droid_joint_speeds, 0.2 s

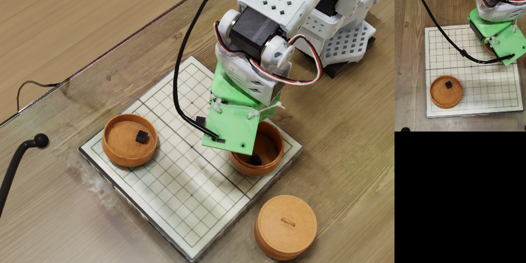R joints -11 -1 14 79 -64, 185 27 64, -3 -1 -100, -56 83 1, 9. Camera 396 202 567, -30 -34 -89, -75 66 0

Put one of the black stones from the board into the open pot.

[-0.39, -0.07, 0.13, -0.10, -0.23, 1.00]
